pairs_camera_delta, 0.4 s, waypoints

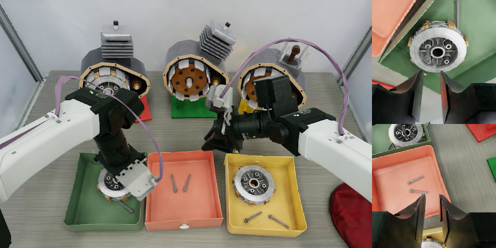R 53 41 643, -86 12 49, 22 -78 59, 18. L -167 113 672, 8 67 74, -71 56 -43, 24. Camera 709, 0 -60 -80

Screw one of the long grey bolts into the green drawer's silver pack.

R: position x=+0 y=+0 z=+0 grip=+1 | L: position x=+4 y=+0 z=+9 rotation rx=-0.4 ry=-8.6 rz=-13.3 grip=+8
